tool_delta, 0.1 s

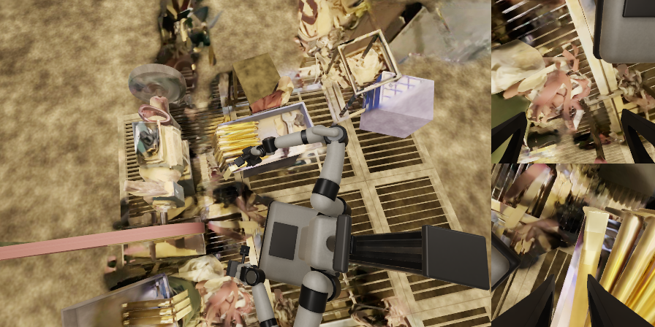R 2 1274 408, -36 91 -20, -56 -4 83, 30. L -16 1308 -121, 3 100 -2, 98 -3 -18, 89. Camera 1779, 0 95 31, 100 0 0

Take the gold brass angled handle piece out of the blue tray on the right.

R476524518497506514499 L503502501
